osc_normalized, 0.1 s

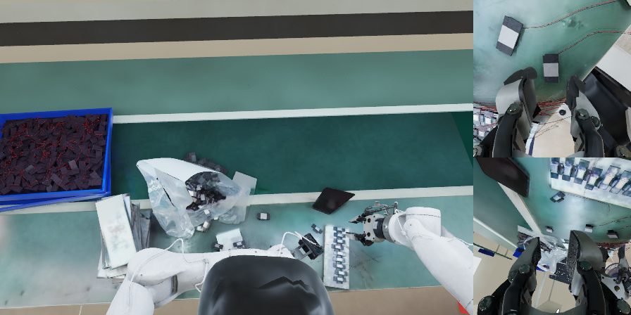R 441 -332 130, 28 43 -86, -96 7 -28, 31. L 315 -144 54, 15 -20 -97, -80 -60 0, 31. Camera 76 20 1224, 48 1 -88, 3 -100 1

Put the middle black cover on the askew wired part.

[0.000, 0.000, 0.000, 0.000, 0.000, 0.000, 0.47, 0.004, 0.016, 0.063, 0.000, 0.000, 0.000, 0.46]
